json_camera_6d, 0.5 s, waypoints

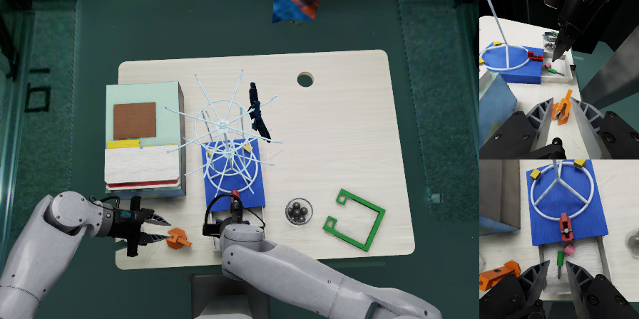R -26 162 1079, -11 -7 99, 99 7 11, 26. L -183 178 1052, 78 23 59, 5 91 -42, 28. Camera 1163, 0 -23 -97
{"right": {"position": [-0.026, 0.162, 1.079], "rotation": [0.081, -0.995, -0.061, 0.991, 0.074, 0.115], "gripper": 0.026}, "left": {"position": [-0.183, 0.178, 1.052], "rotation": [0.630, -0.352, -0.692, 0.050, 0.908, -0.416], "gripper": 0.028}}

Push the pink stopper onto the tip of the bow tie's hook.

{"right": {"position": [-0.023, 0.172, 1.083], "rotation": [0.113, -0.993, 0.045, 0.985, 0.118, 0.126], "gripper": 0.026}, "left": {"position": [-0.200, 0.179, 1.056], "rotation": [0.671, -0.047, -0.740, -0.244, 0.928, -0.280], "gripper": 0.034}}
